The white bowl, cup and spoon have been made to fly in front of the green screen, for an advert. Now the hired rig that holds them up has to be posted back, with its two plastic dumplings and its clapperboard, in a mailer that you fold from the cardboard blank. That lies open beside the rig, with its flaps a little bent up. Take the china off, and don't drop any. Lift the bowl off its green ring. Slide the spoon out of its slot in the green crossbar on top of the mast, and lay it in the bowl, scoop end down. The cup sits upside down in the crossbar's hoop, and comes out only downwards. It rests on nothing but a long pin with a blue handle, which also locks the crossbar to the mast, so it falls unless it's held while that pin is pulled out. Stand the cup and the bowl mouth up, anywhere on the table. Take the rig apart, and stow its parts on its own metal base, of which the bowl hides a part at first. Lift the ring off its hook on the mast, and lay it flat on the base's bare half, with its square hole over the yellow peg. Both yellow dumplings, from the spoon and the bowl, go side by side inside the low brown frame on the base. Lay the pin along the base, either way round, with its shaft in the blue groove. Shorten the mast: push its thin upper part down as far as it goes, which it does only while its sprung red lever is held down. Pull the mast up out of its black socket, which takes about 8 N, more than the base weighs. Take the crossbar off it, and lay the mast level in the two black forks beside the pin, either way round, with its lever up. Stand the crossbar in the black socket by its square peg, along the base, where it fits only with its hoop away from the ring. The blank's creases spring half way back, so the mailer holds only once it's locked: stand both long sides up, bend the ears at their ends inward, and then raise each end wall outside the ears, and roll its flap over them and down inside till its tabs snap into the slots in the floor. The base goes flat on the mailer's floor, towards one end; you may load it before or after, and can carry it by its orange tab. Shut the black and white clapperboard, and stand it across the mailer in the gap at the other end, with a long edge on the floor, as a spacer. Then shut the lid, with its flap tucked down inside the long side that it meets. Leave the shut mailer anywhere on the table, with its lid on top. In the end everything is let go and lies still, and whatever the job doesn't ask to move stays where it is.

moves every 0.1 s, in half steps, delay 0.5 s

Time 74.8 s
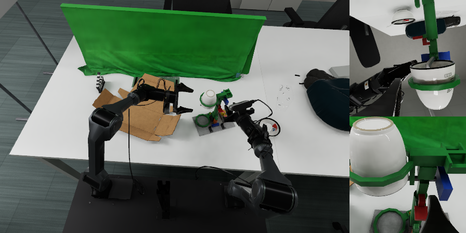C558 R574679373476538589595490530036 L531682381598522497506487599100

L522494494485506489500
L516492493489506491500
L509490491493506492500
L507488489495506492500
L505488490498506494500
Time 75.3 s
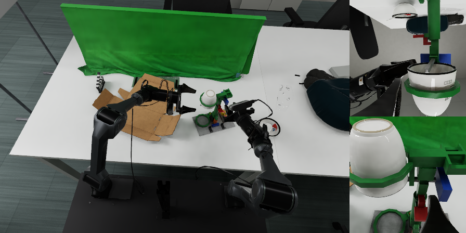C558 R574679374476537590595490530036 L535683382598516494506495600100

L505488492498504494500
L505488492498504494500
L503492492498504496500
L502494494
hold
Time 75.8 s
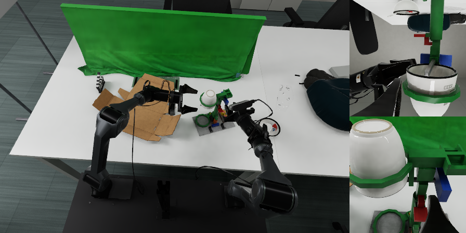C558 R574679374476537590595490529036 L537684383599514493507499600100

hold
hold
hold
R497504510 L520502499
R494508523 L540504497
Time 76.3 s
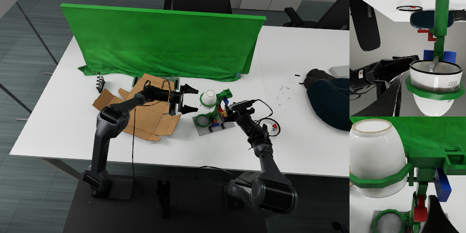C558 R574679374476537590595490529036 L537682382599512491509500600100

R495510520 L536504498
R498514522500500500500 L536506501
R497514520 L534506506
R496514522 L535506508
R497510516 L524504506
R497510514498498500500 L520504505
R497510512 L517504507
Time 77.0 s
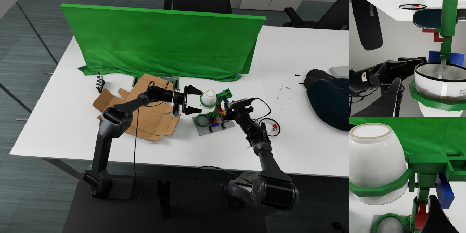C558 R573679376476536590595491529036 L543683380599511489511500599100

R497512512 L519504507
R495510512 L519504507
R495510512 L519504507
R495510512 L519504507
R497510508 L515504507
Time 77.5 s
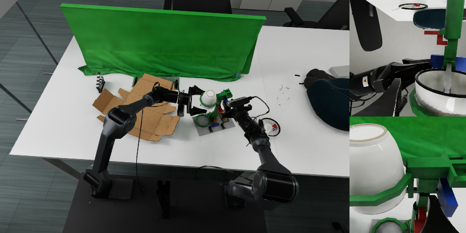C558 R572680380476536590595492529036 L548683380599511489511500599100

R498510506 L507504508
R500508504 L503502508
R500508502 L501502508
R500508502 L501502508
R498508502 L501502508
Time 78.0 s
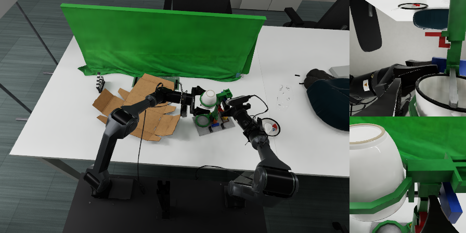C558 R572681382475536590595492529036 L552684379599512489511500599100

R498506502 L500502506
L500500504
hold
hold
hold
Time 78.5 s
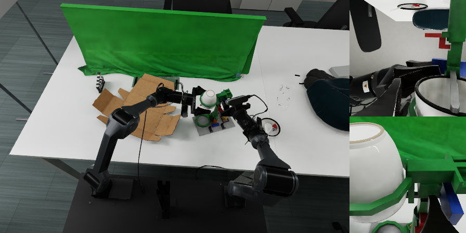C558 R572681382475537590595492529036 L552684380599512490510500600100

R500500500500500500482 L500500500500500498460
R500500498500500500482 L500500500500500498460
R500500500500500500491 L500500500500500498460
L498502498500500500460
L498502498500500500460
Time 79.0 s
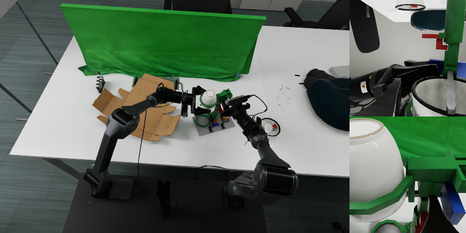C558 R572682382475537590595492530036 L552684380599512491509500600100

L498502498500500500460
L498500498
hold
hold
hold
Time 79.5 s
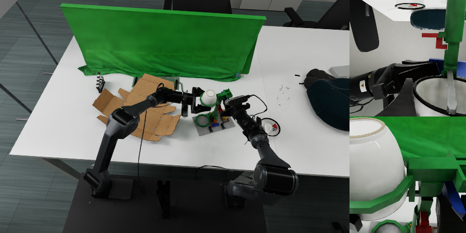C558 R572682382475537590595492530018 L553684381599511491509500600077

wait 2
R508500501
R518500505
R529498508
R535496510
R547496511
R561496514
R569494515500510500495
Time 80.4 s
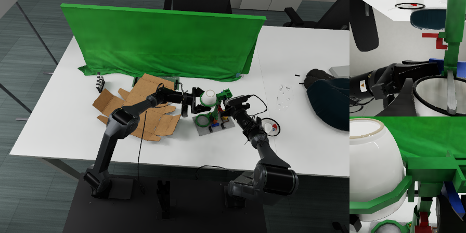C558 R572682382476537590595491530018 L552684380599511491509501600077

R577492517500514500495
R575492515500518498495 L496500502
R575490515500522498495 L492500505
R589490518500524496495 L492500505
R606490521500526496495 L492500505
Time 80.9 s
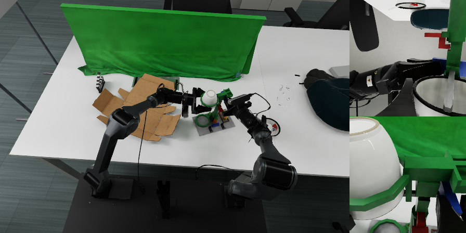C558 R573682384466536587592493539017 L553684380599511491509501600077

R620488524500528494495 L490500505
R630488527502532494495 L488498505
R640486528502534494509 L486498505
R652486530501538492500 L482498505504504498490
R650486528501542490500 L480498505504506498490
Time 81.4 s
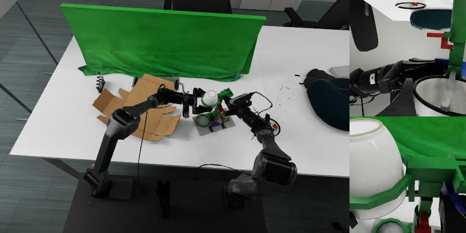C558 R573682384460536584589495544011 L554684380599512492508502600077

R646486526501548490500 L478498506504506498490
R644486524501552490500 L476498508504506498490
R644486524501552490500 L476498508504506498490
R644486524501552490500 L476498508504506498490
R644486524501552490500 L476498508504506498490
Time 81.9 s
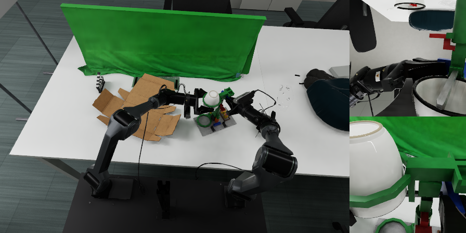C558 R574682385452535580585497553012 L556684379599512493506502600077

R644486524501552490500 L476498508504506498490
R644486524501552490500 L476498508504506498490
R644486524501552490500 L476498508504506498490
R644486524501552490500 L476498508504506498490
R644486524501552490500 L476498508504506498490
R644486524501552490500 L476498508504506498490
R644486524501552490500 L476498508504506498490
R500500500500500500500 L476498508504506498490
L476498508504506498490
R510498503 L476498508504506498490
R516498503500506500500 L482498507
R520498503500508498500 L487498509
R522498504500508498500 L487498509
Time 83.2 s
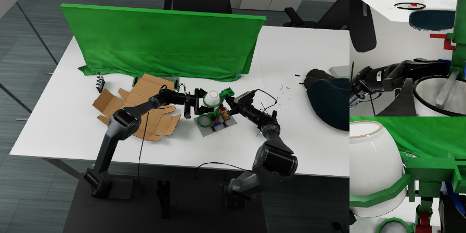C558 R574682385451536580585497553012 L556684379599512493507502600077

R522498504500508498500 L487498509
R520498505500508500500 L489498509
R522498502500508500500 L489498509
R516500501500512498514 L490496507
R510502497500518496510 L492494507
R504504496500520496500 L494492504
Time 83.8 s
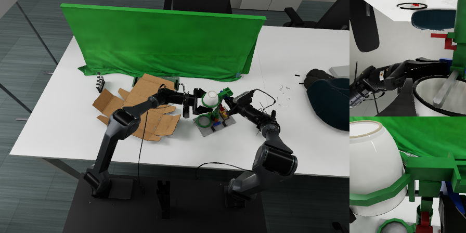C558 R573682385450536579584497555012 L554684379599512491509501600077

R495504490500518496500 L498490502
R493504490500514496500 L500490502
R489506489500512496500 L502488500
R485508487500512496500 L502486500
R485506487500510496500 L504486500
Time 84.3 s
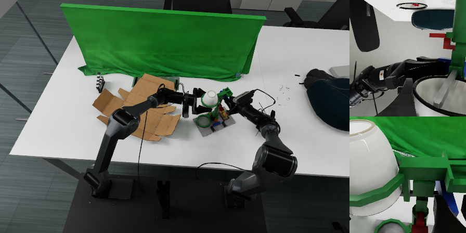C558 R574682386455536582587496549022 L554684379599512491509501600077

R487504489 L502486500
R491500491 L502486500
R491500493 L502486500
R491500491 L502486500
R491500491 L502486500
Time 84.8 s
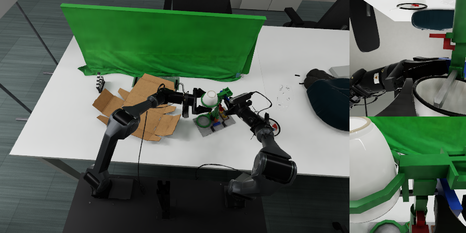C558 R573683385465538586592494540022 L554684379599512491509501600077

R493500492 L502488500
R496500496 L502490500
R496500498 L502492500
L502496500
hold
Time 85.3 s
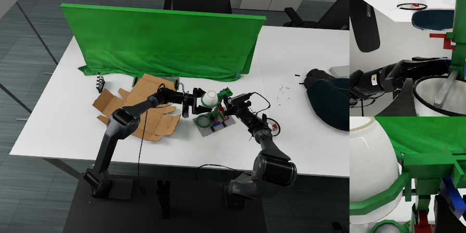C558 R573683384467538586592493538022 L554684379599512491509500600077

hold
hold
R502498502500502504495
R506496504499504508495
R504496502499504508495
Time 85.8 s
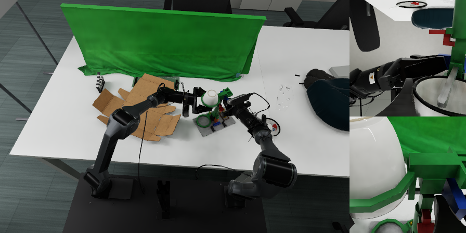C558 R572683384466538586592493539022 L554682379599512491509500600077

R502498502498502506495
R502498502500502504495
R502498502500502504495
R502498502500502504495
R502500500500500502495
R500500500500500502495
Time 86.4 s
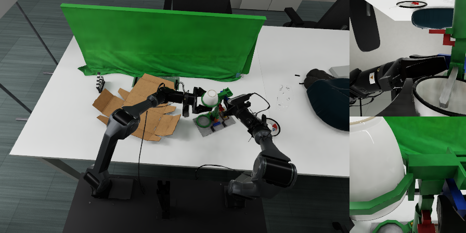C558 R572683384467538586592495538014 L554682379599511491509500600077

R500500500500500502495
R506500504498500502509
R512500505
R512500505
R515500509
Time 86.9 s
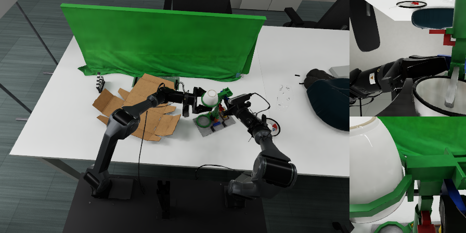C558 R573683384467537587593496537011 L554682379599512491509500600077

R517498513
R513498511
R515500511
R517500513
R515500513
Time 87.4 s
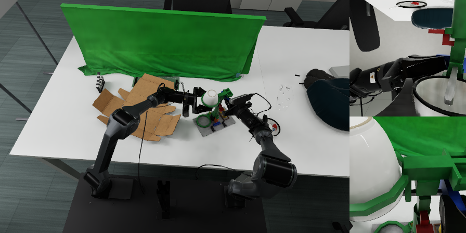C558 R574683384466537587593497537011 L554682379599512491509500600077

R515498513
R517498513
R515498511
R511500509
R507500508
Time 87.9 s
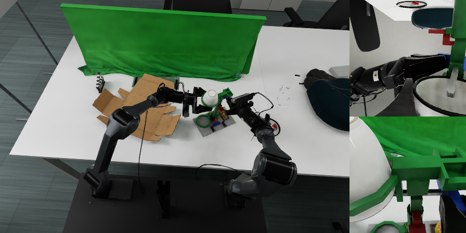C558 R576683385466537587593497537011 L554682379599511491509500600077

R507500508
R507500508
R507498508
R504500506
R504500504
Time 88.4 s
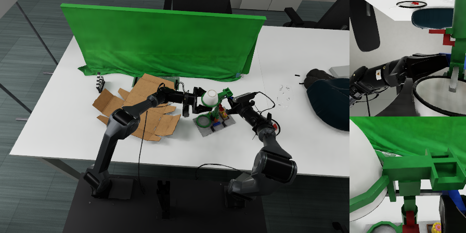C558 R578683386466537587593497537011 L554682379599511491509500600077

R504500502
R504500502
R504500502
hold
hold
R512500505502500498500
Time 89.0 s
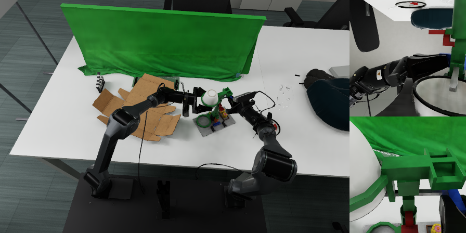C558 R578683387466537586592497538011 L554683380599512491509500600077

R521498509502496498500
R529498512
R533498514
R539498515
R541498517
R543498519
R543500519
R541500519
R543500517
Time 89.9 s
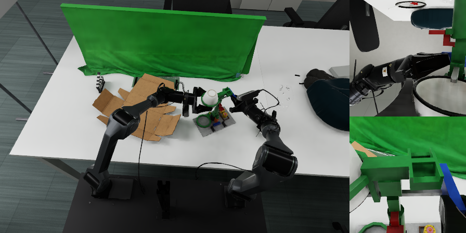C558 R583683389464536586592497540011 L554683380599512491509500600077

R529500512
R523500508
R515500509
R515500509
R506502506
